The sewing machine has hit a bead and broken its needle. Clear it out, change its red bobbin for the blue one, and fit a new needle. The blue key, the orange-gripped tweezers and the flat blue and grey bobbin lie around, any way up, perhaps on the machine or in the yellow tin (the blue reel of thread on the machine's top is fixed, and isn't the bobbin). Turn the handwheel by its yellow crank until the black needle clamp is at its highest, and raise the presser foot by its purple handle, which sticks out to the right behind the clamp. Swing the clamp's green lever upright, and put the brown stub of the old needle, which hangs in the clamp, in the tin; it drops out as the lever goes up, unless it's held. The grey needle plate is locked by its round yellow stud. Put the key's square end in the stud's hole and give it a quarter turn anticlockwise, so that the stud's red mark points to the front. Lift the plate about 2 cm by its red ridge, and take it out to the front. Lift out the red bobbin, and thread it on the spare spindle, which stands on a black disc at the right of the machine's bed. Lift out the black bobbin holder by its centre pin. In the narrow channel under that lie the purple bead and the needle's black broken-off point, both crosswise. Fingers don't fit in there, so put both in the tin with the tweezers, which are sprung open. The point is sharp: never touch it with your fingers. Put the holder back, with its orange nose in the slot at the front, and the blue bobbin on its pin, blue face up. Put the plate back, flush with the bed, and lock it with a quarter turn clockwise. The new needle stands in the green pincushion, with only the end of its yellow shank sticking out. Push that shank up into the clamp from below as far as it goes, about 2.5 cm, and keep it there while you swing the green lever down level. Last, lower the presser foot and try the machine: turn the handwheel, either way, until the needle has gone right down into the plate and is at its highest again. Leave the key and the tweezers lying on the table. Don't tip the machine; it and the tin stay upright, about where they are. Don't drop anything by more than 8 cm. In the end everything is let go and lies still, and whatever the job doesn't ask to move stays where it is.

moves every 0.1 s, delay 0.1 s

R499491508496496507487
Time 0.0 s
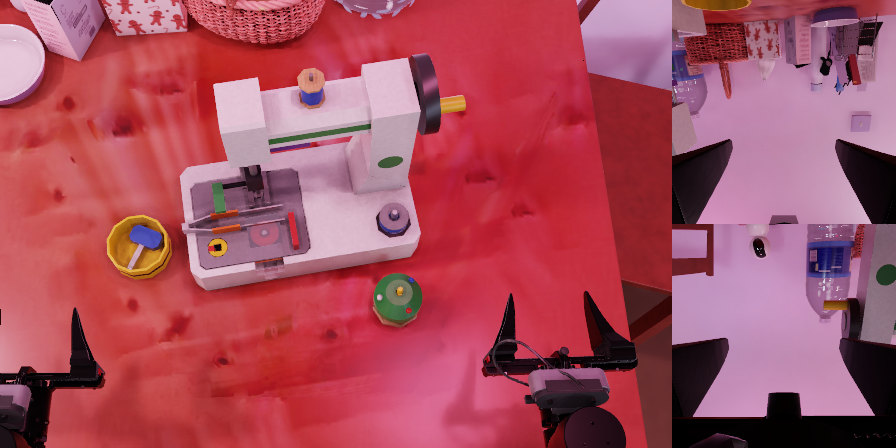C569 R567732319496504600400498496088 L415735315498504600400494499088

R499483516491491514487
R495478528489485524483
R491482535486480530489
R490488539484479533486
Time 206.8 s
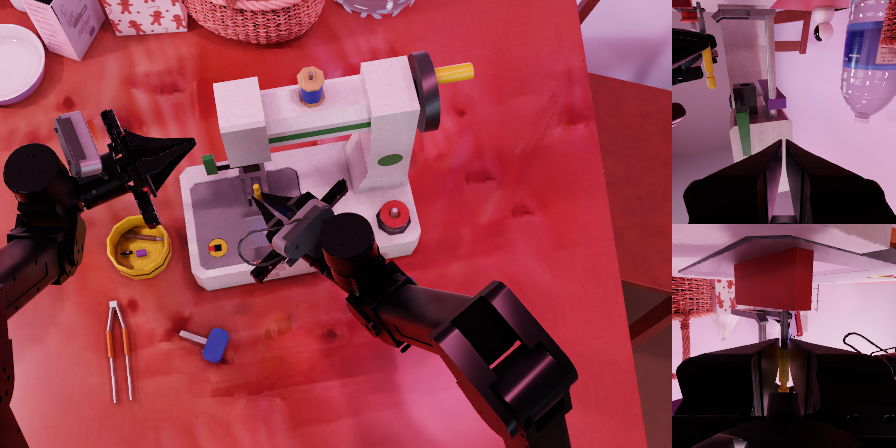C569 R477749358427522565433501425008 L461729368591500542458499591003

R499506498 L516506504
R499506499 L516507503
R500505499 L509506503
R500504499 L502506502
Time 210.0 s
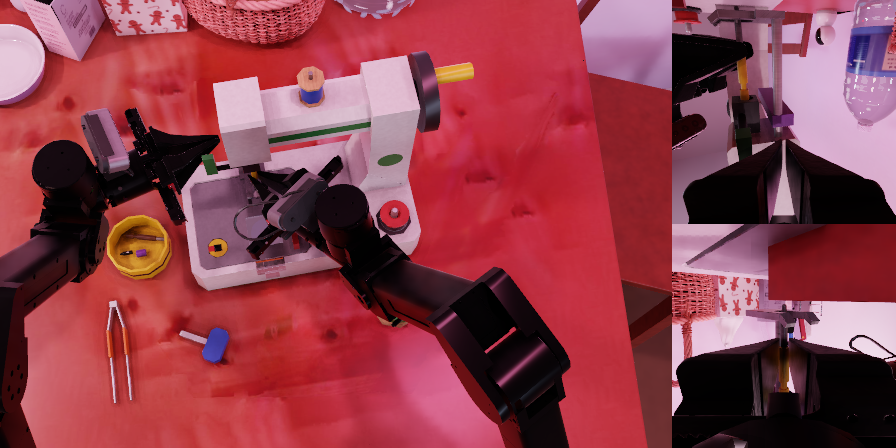C569 R476749366427524564434501425007 L467731370590500543457500590003

R499491501
R498491501
R498491501
R498490502
R497491502
R497491501
R498492501
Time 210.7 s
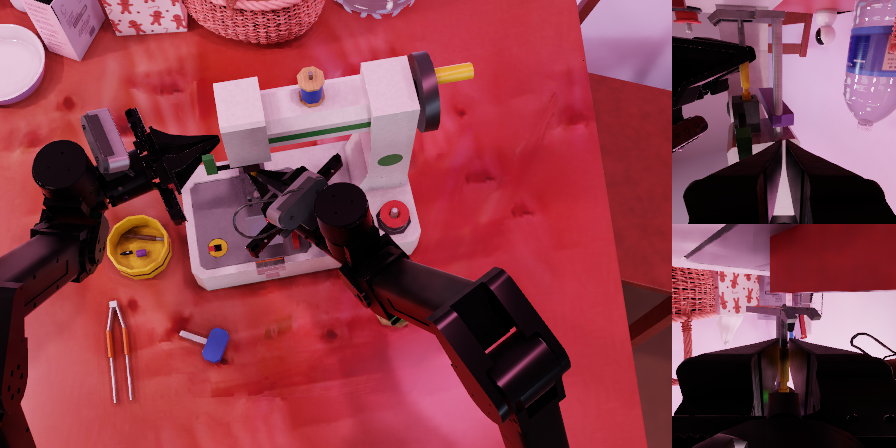C569 R476748366427523564434501425007 L467731370590500543457500590003

R498491501
R498491500
R499490500
R499489499
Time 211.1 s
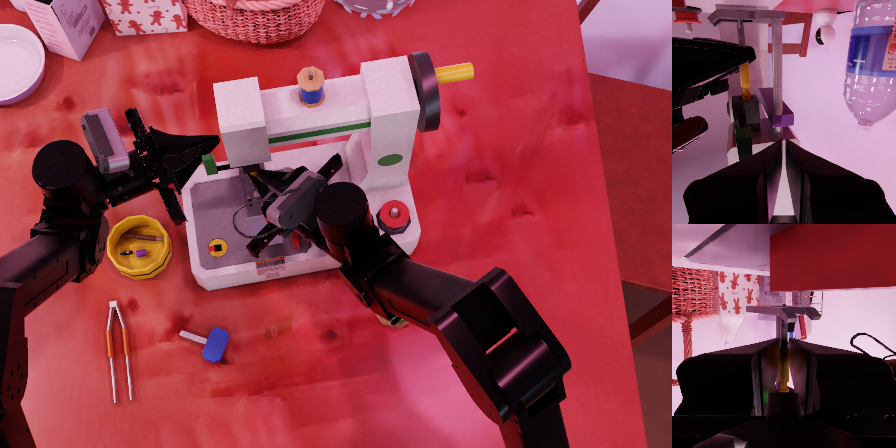C569 R476748366427523564434501425007 L467731370590500543457500590003

R499491499
R499495500
R499496500
R499496500
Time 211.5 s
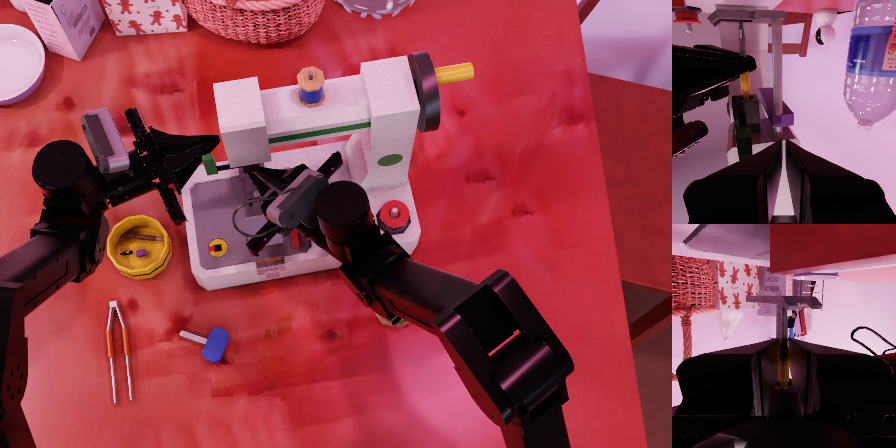C569 R476746366427522565434501425008 L467731370590500543457500590003

R499497499
R499496500
R499496500
R499496500
R499496500
R499496500
R499496500
R499496500
R499497499
R499498499
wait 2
R499495500
R499491500
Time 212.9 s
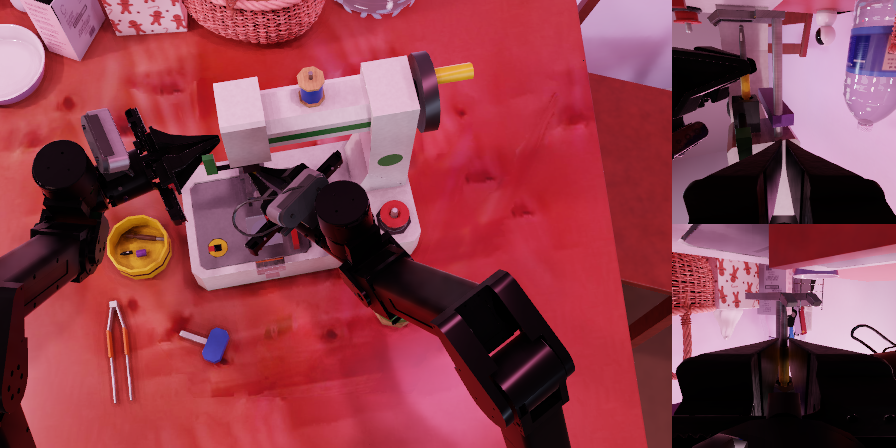C569 R476746366427522565434501425008 L467731370590500543457500590003

R499490500
R499491501501500501493
R499494501
R499496501
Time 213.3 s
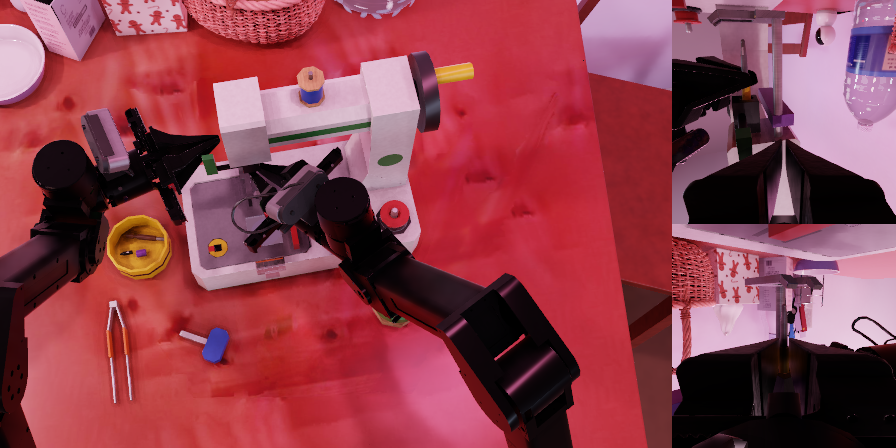C569 R476743366427522565434501425008 L467731370590500543457500590003

R499498500500500500493
R499499500
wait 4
R500499500 L501499494
R500499499 L502497489
